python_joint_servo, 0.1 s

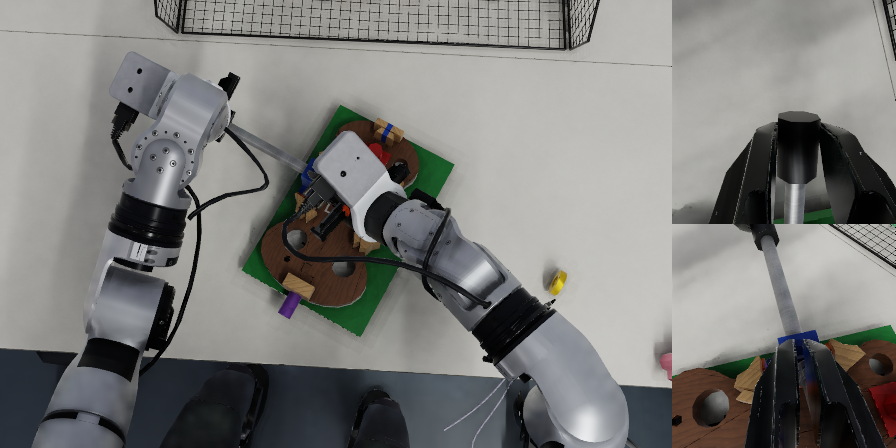R joints -74 -41 67 9 71 25 9, 360 33 97, 42 73 -54, 87 -50 0, 5. L joints -66 19 1 36 -94 10 92, 404 171 83, 31 18 -93, 93 -28 26, 22. Camera 144 -33 823, 22 5 -97, 21 -98 0
right.servo_j([-1.299, -0.713, 1.177, 0.153, 1.236, 0.432, 0.161])
right.gripper.move(0.005)
left.servo_j([-1.154, 0.333, 0.020, 0.633, -1.647, 0.175, 1.611])
left.gripper.move(0.022)

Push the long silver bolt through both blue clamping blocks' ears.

left.servo_j([-1.152, 0.443, -0.294, 0.579, -1.932, -0.026, 1.604])
left.gripper.move(0.010)
